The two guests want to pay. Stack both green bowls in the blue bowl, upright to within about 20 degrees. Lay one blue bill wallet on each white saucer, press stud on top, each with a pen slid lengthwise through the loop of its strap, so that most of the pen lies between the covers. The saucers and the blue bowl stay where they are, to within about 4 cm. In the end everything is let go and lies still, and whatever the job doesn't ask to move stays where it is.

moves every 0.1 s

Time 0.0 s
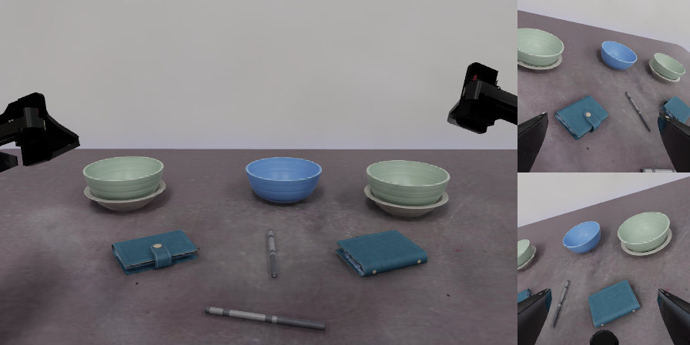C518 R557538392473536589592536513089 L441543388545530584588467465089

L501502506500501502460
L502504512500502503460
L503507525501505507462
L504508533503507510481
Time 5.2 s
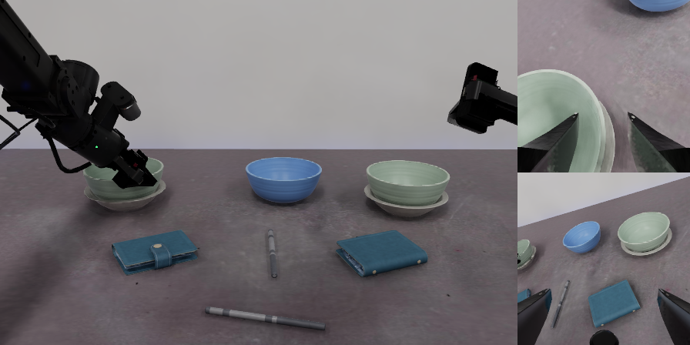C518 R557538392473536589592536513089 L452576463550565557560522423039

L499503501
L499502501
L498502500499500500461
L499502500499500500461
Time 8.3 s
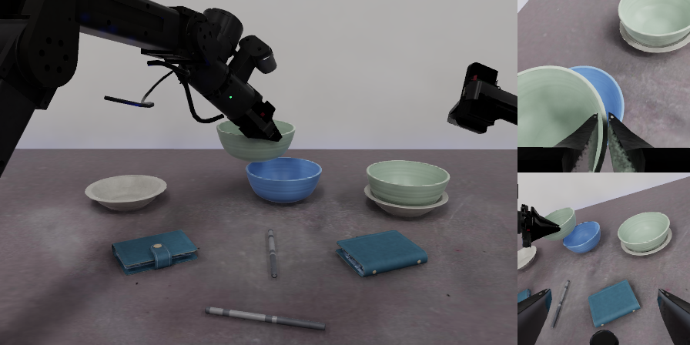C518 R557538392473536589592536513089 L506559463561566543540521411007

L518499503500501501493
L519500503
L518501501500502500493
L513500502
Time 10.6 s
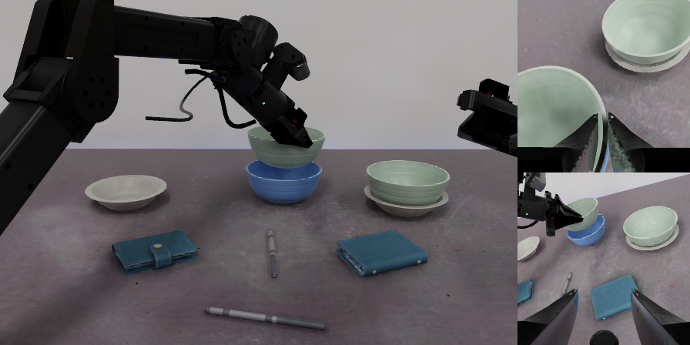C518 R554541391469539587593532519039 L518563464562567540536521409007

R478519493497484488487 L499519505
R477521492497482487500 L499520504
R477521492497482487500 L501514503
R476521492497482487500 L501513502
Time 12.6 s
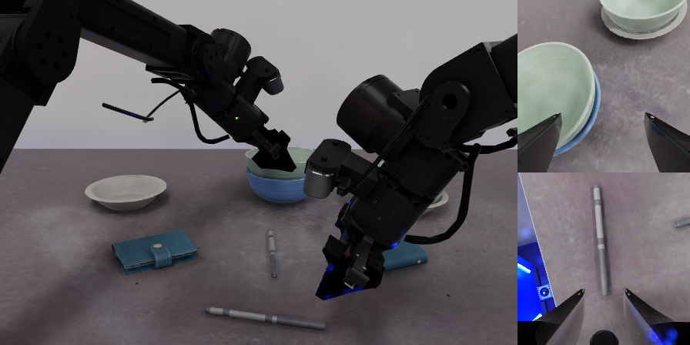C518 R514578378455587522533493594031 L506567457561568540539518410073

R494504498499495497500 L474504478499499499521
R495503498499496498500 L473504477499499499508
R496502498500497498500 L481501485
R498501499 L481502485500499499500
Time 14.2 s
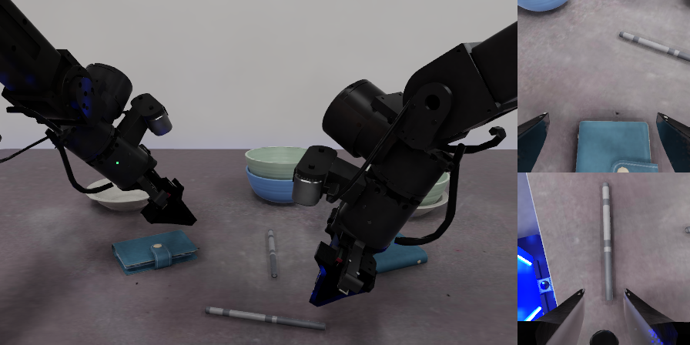C518 R512579377457588520528492596031 L469576428557572540548511413087

L485503484500500499500
L484503484
L487502487499500499500
L490501489
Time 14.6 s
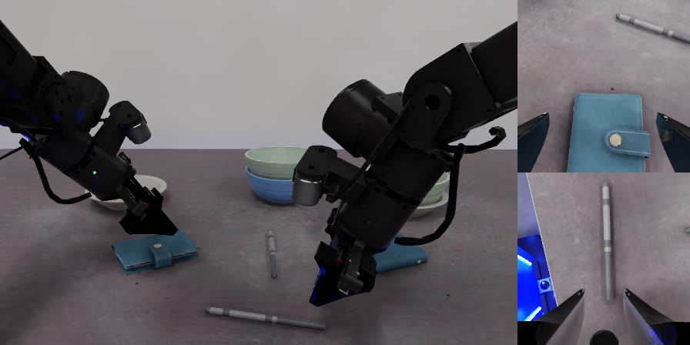C518 R512579377457588520528492596031 L463578424557571541549510414087

L492501491
L494502491
L495502491
L495501491499500500500
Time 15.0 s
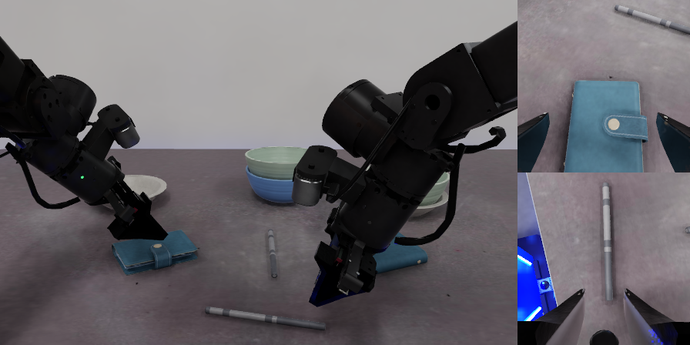C518 R512579377457588520528492596031 L460578422557571541549510414087

L495501492
L495501492
L497501493
L499500495
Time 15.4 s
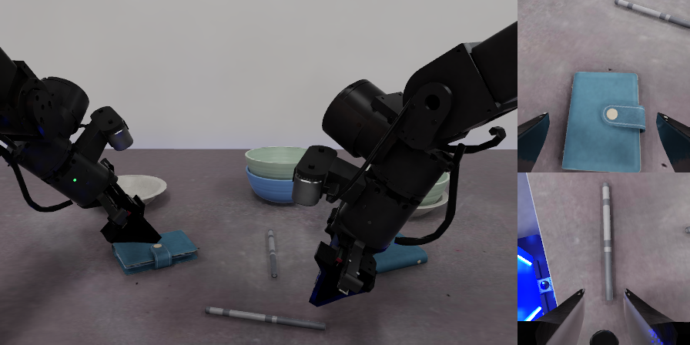C518 R512579377457588520528492596031 L459579421556572541550510414087

L501500496
L501500496
L501500497
L501500497
L501500497
L501500497
L501499497
L500500497
L500500498
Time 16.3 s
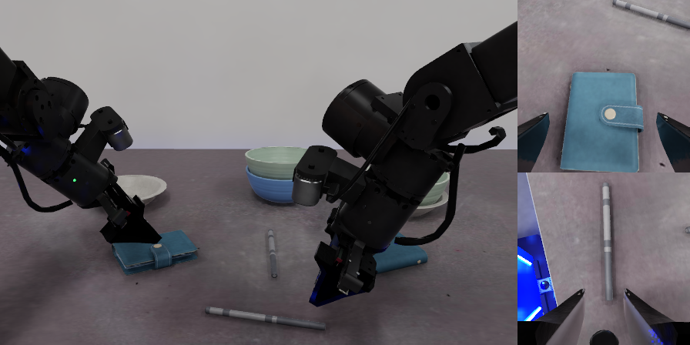C518 R512579377457588520528492596031 L459579420557572541549510414087

L500500498
hold
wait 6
R499503501499500499493 L501502501
R499507503498500498493 L501504503
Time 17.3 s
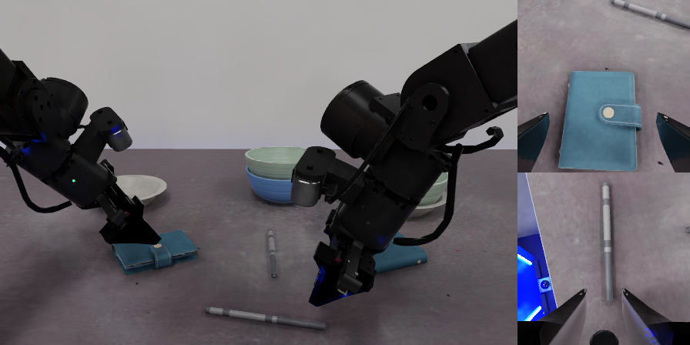C518 R512580377458589519528493596027 L459579420557572540549509413087

R500514505497499495500 L503509505498501501500
R500519507495499493500 L504512507497501501500
R501522505495499493500 L505514507497502501500
R502521503495500494500 L505515506496502501500
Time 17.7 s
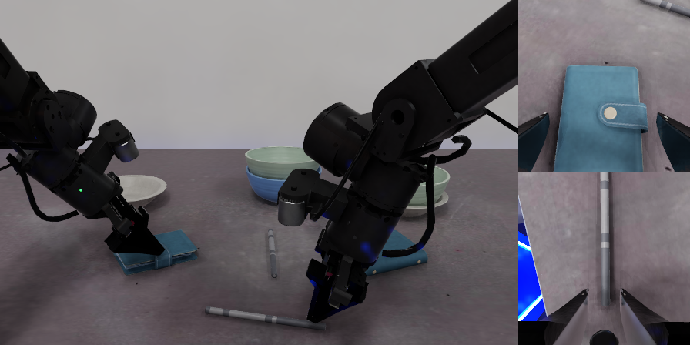C518 R512587379465593512527497596025 L460584421557575535548505412087

R502517502496500495500 L505513505497501501500
R501513502496501496500 L505512504497501501500
R501509501498500498500 L504510503497501501500
R502508500498500498500 L502508503
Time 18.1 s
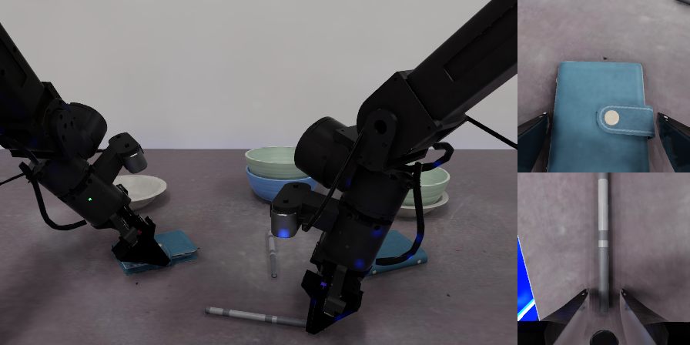C518 R512590380468594509526500596025 L461589422556577531547502412087

R503507499 L501506502
R503507499 L501504502499500500500
R504507498 L501502502
R504507498 L501500502
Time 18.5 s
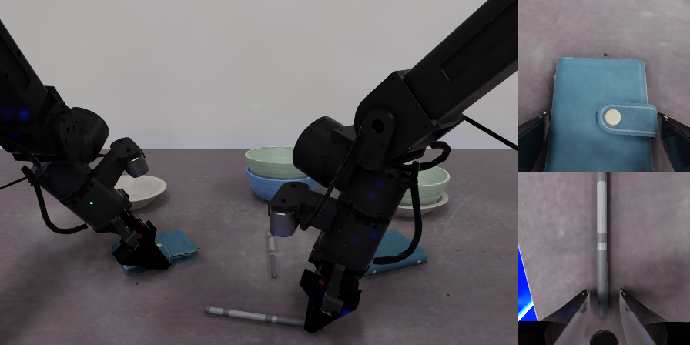C518 R511590380468594509526500596025 L461590422556577530547501412087

R504507498499501498476
R504507498499501498476
R505507497499500498489 L501500501500500500479
R506507496498500498494 L501500501500500500479
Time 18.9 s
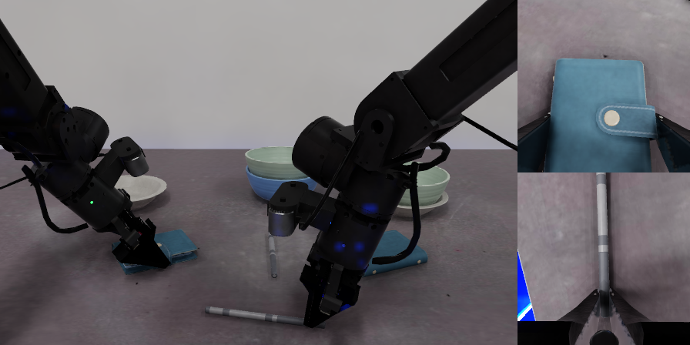C518 R511590380467594509526499596008 L462590422556577530546500411079

R506507496498500498494 L501500501500500501488
R506507496498501497494 L500501501500500501489
R506502496499501497494 L500496501500500501489
R506498496499500497494 L500492501500500501489
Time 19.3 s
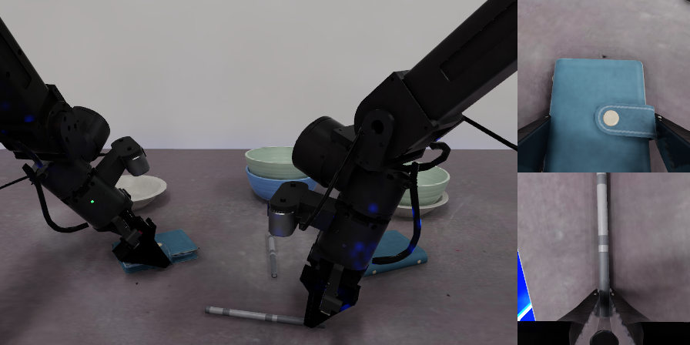C518 R511590380468594509526499597008 L462590422556577529546500411078

R510487497498499497494 L501481499
R512477499 L503472497501501500490
R521472503499495500494 L508466487501503500490
R530474504499491500494 L513465478500505500490
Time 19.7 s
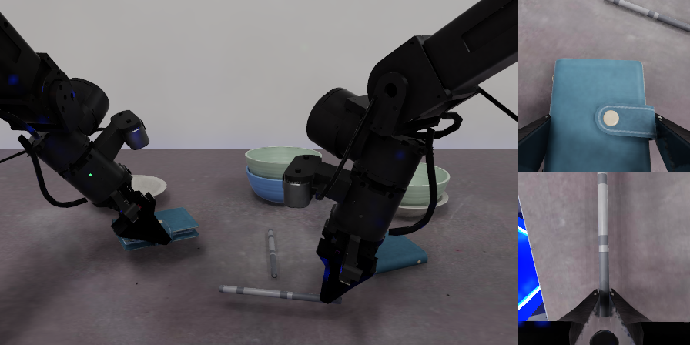C518 R517582381469595508523499597008 L464579419557577529544501410078

R530479506499487499494 L516470473499506500490
R524482508499485499494 L516474473499506500490
R519485509498486500494 L515478475498505500490
R516482516498483501494 L516476473499505500490
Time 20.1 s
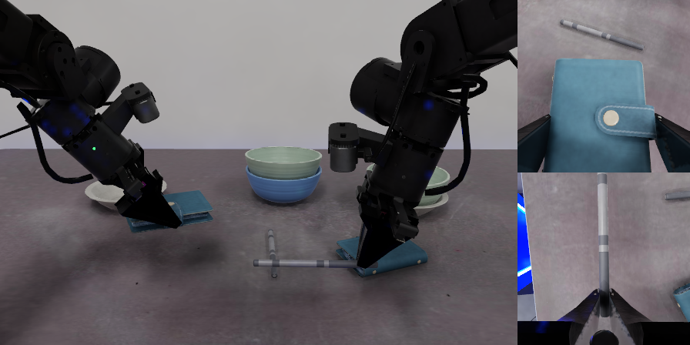C518 R526574387470595504508499600008 L470569409560577523536500407078

R514478522498480501494 L517474472499506500490
R507476525499479501494 L513480478500504500490
R502479522498481500494 L507488487500502500490
R499486514497485500494 L503494494
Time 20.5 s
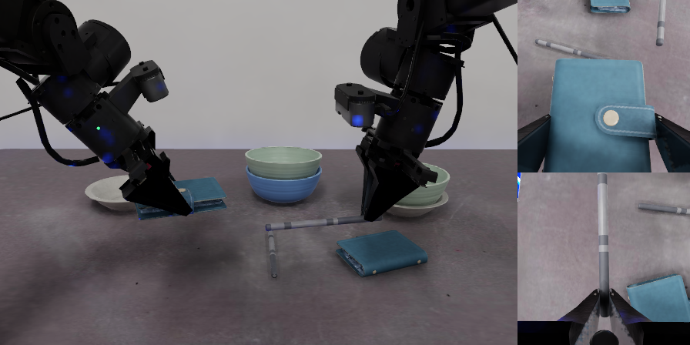C518 R529566399470595498486497599008 L474562401562576519530500405078

R495491510497489501494 L501497497
R492493508497492501494 L500498500
R491493508497494501494 L499498502
R492495506497495501494 L500499502
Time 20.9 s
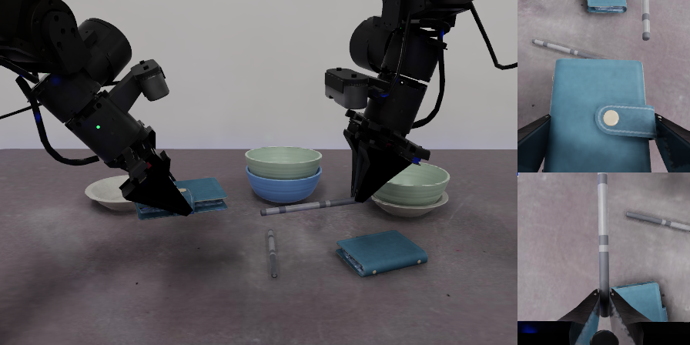C518 R526562404470595495477498597008 L474562400562576519530499405078

R493496503497495501494 L500499502
R494498500497496501494 L500498502
R495498499497497501494 L500498502
R495498500497498501494 L500499502
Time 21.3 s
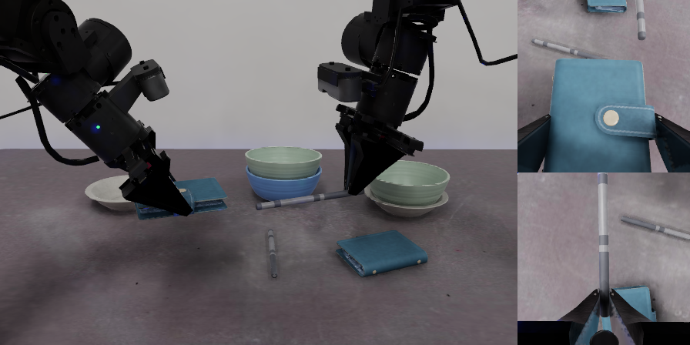C518 R525561406471595494473498596008 L474562400562576519530499405078

R494498501497498501494 L500499502
R494498501497498501494 L500499502
R495499499497498501494 L500498502
R497500497497499501494 L500498502
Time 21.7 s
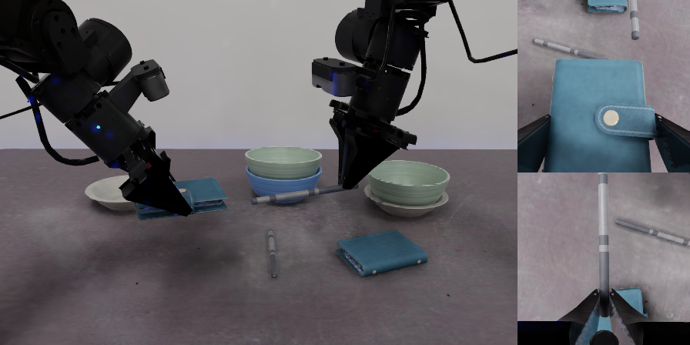C518 R523560408471595493471498596007 L474562400561577519530499405078

R498501495 L500499502
R498501495 L500499502
R498501496 L500498502
R498501496 L500498502
R499501496 L500498502
R499501496 L500498502
R499501496 L500498502
R499501496
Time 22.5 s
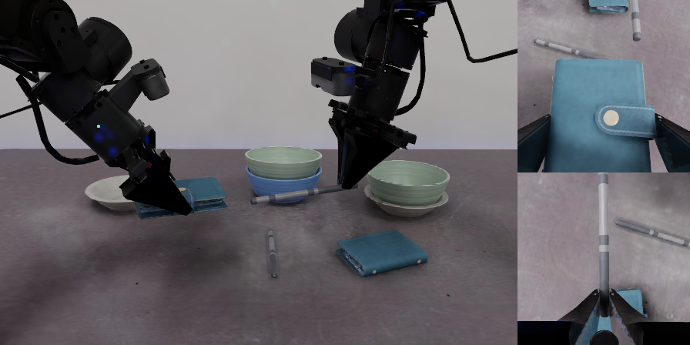C518 R523560408471595493470498595007 L474562401561577519530500405078

R499501496
R499501496
R499501496
R499501497
R499501498
